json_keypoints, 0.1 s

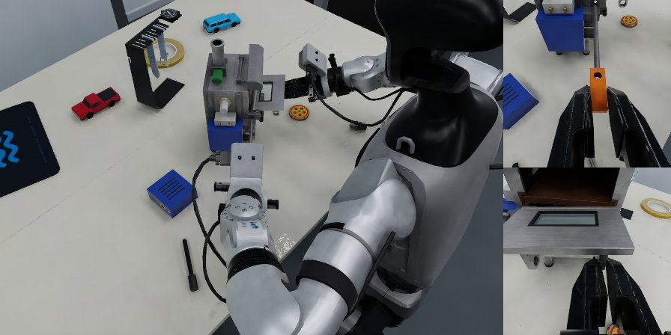R 318 -107 109, 77 52 -36, 59 -80 10, 6. L 214 113 121, 54 -67 -51, -78 -63 0, 14. Camera -78 437 711, 40 -46 -79, -75 -66 0
{"right": {"points": [225.5, -169.3, 152.3, 310.4, -96.3, 107.4, 325.7, -117.2, 109.9]}, "left": {"points": [148.5, 192.7, 182.1, 200.6, 102.0, 120.9, 226.8, 123.3, 121.0]}}

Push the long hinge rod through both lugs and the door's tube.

{"right": {"points": [227.9, -170.0, 148.6, 312.3, -96.2, 104.9, 324.4, -112.1, 105.9]}, "left": {"points": [148.5, 192.5, 182.1, 205.5, 105.9, 120.8, 221.1, 118.4, 120.8]}}
